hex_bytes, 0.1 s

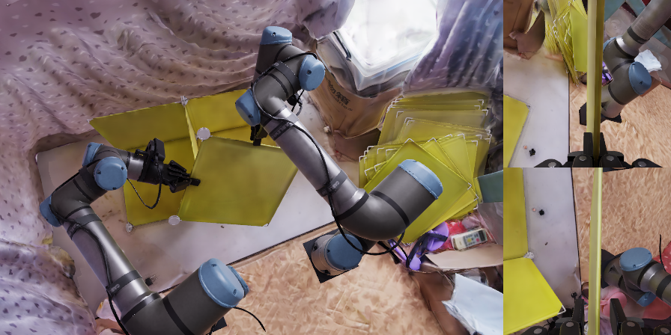R 12 1047 373, -14 78 -61, 28 -56 -78, 26. L -173 1123 262, 85 51 -10, 24 -56 -79, 5. Camera 1606, 0 96 26, 100 0 0

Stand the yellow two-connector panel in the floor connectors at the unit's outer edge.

8D97857E77C18A5832B3F7947F87C380C7548A6FF9
